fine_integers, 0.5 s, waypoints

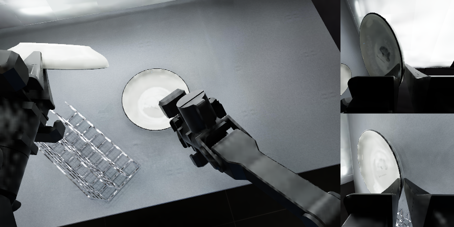R 387 -71 58, 56 27 -78, -71 -33 -63, 5. L 416 135 379, 95 -27 -15, 15 -5 99, 5. Camera 155 -1 753, 35 -8 -93, -22 -98 0
38740,-7147,5847,-21303,13577,-4680,469,41645,13534,37931,14572,10922,9405,526

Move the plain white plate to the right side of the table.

31662,-15801,6847,-20235,15222,-5509,0,41578,13590,37967,14548,10942,9430,0
